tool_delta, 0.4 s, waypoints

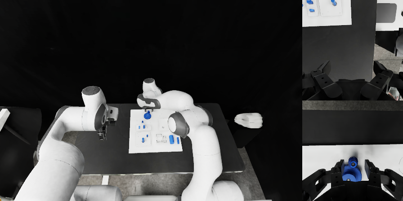R 5 1052 794, 1 100 -2, 100 -1 4, 41. L -234 786 438, -1 100 -2, 1 -2 -100, 85. Camera 1093, 2 76 65, 100 -2 0

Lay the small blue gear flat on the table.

R499497502501502499499
